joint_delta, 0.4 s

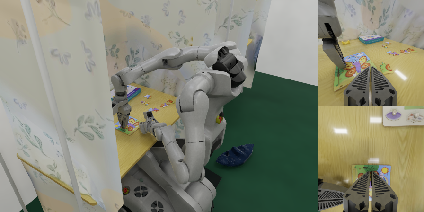R joints -2 12 -105 -49 28 -58 61, 515 93 21, 0 0 -100, 100 -1 0, 5. L joints 112 28 22 -134 -14 36 5, 439 9 20, 75 -44 -49, -51 -86 0, 4. Camera -419 1022 1061, 48 -67 -56, -81 -58 0

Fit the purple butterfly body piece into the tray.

R507495502490502495503574 L500500500500500500500501
